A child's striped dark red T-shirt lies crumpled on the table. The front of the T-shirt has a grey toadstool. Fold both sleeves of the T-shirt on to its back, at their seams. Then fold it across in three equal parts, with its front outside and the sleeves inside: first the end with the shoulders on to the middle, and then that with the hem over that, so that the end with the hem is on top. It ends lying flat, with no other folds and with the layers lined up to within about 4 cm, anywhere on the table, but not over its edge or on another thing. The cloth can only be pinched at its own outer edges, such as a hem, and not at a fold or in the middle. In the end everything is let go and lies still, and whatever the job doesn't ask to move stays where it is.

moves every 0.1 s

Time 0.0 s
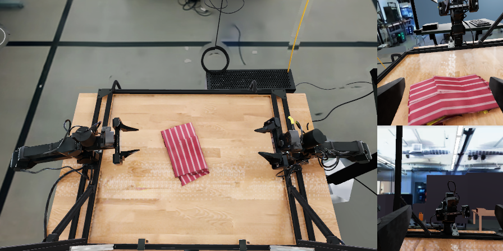C566 R563690318407463497498498600080 L453716330599509511510512401080

R495500502495500495500
R490500504490500490500
R480503506482502481500
R472506507477504474500
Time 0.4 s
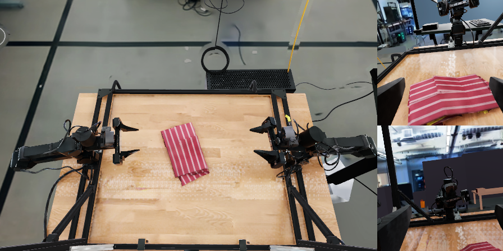C566 R557691320402481504501515599080 L453716330599509511510512401080

R466510506475508471500
R464513505476510470500
R461519502480515469500
R459523500482518469500
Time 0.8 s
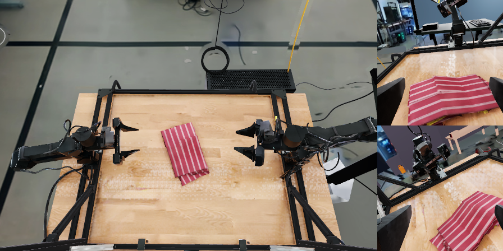C566 R545696322404521517524538589080 L453716330599509511510512401080

R458529495488523471500
R457533492492526472500
R458537486500527476500
R459540483506526479500
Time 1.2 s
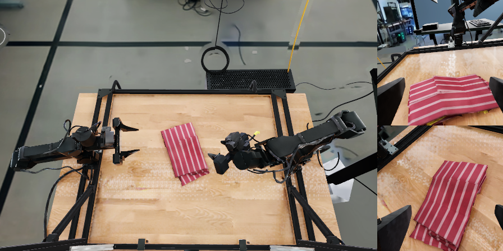C566 R528710319431558543567529569080 L453716330599509511510512401080

R463543477513523485500
R466542474517520490500
R473541472519514495500
R477539472519510498500
